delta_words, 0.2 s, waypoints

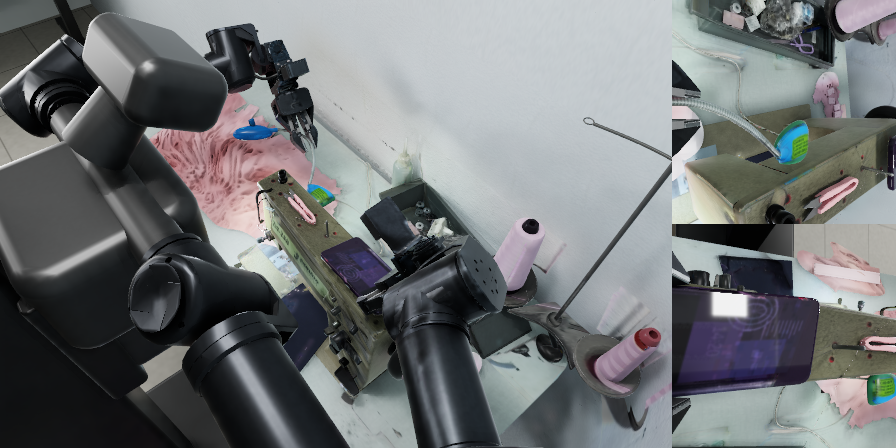R 79 721 415, -30 87 38, 78 0 62, 81. L -65 762 814, 36 67 -65, -88 0 -48, 16. Camera 1012, 0 79 61, 100 0 0

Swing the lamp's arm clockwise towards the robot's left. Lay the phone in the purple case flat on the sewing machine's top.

R right 1 down 4 away 2 close 41 L left 2 down 2 tipaway 0 close 16
